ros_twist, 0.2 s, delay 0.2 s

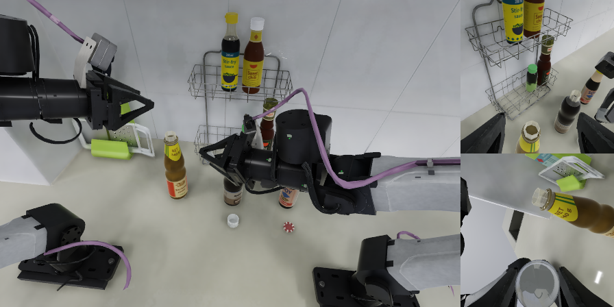R 144 28 237, 35 91 -24, 28 -34 -90, 29. L 182 161 330, 65 -69 -31, -70 -70 9, 56. Camera -170 -30 548, 72 4 -69, 9 -100 4

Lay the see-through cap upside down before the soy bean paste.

right_twist: {linear: {x: -0.021, y: 0.097, z: -0.154}, angular: {x: -0.88, y: -0.56, z: 0.31}}
right_gripper: {position: 0.011}
left_twist: {linear: {x: 0.053, y: 0.159, z: 0.000}, angular: {x: 0.51, y: 0.52, z: 0.66}}
left_gripper: {position: 0.056}
